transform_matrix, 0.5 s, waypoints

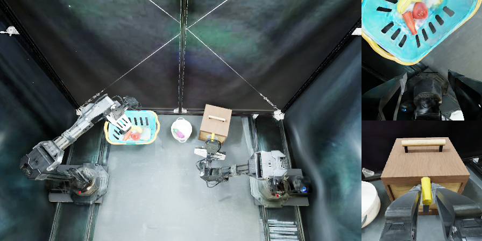R 220 -169 137, 95 -22 -21, -22 -97 1, 13. L 210 284 254, -2 2 -100, -66 -75 0, 62. Camera -222 7 1252, 43 -1 -90, 1 -100 2
right matrix: 0.206 -0.224 0.952 0.220 -0.038 -0.975 -0.221 -0.169 0.978 0.009 -0.209 0.137; gripper: 0.013
left matrix: 0.754 -0.656 -0.020 0.210 -0.656 -0.754 0.017 0.284 -0.026 0.000 -1.000 0.254; gripper: 0.062

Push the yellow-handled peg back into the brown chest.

right matrix: 0.200 -0.226 0.953 0.219 -0.037 -0.974 -0.223 -0.168 0.979 0.009 -0.204 0.138; gripper: 0.040
left matrix: 0.755 -0.655 -0.021 0.209 -0.655 -0.755 0.018 0.284 -0.027 0.000 -1.000 0.254
